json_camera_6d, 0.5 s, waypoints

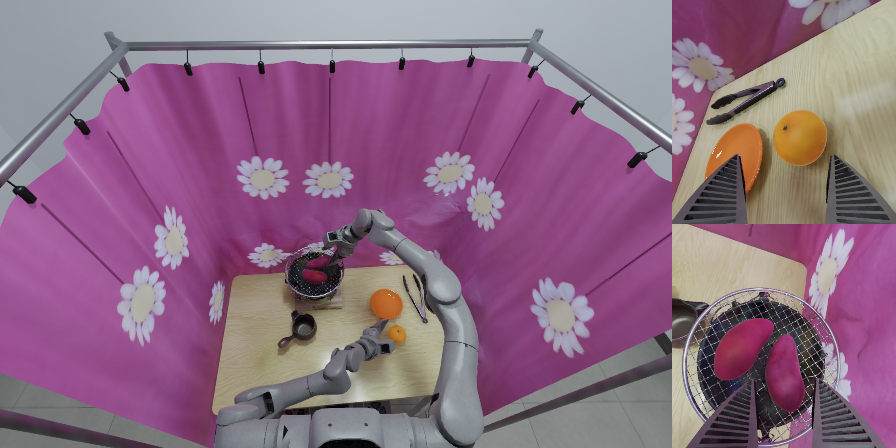R -37 137 1266, -46 46 76, -23 -89 40, 62. L 216 457 1254, 54 4 84, 11 99 -12, 93. Camera 1307, 2 -66 -75
{"right": {"position": [-0.037, 0.137, 1.266], "rotation": [-0.860, -0.011, -0.510, -0.226, -0.888, 0.400], "gripper": 0.062}, "left": {"position": [0.216, 0.457, 1.254], "rotation": [0.834, -0.158, -0.529, 0.109, 0.986, -0.122], "gripper": 0.093}}

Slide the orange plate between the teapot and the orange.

{"right": {"position": [-0.037, 0.137, 1.267], "rotation": [-0.860, -0.011, -0.510, -0.226, -0.889, 0.399], "gripper": 0.065}, "left": {"position": [0.174, 0.432, 1.272], "rotation": [0.882, 0.299, -0.364, -0.225, 0.947, 0.231], "gripper": 0.095}}
